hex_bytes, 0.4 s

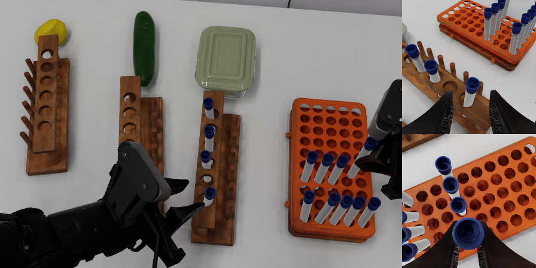R 239 609 300, -44 87 23, 49 2 87, 11. L -18 592 232, 70 55 46, 55 0 -83, 29. Camera 739, 0 87 49, 100 0 0

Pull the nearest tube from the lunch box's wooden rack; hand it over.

7DF7F084B7FF7FF804FFF7F381C8B08148048C6B21
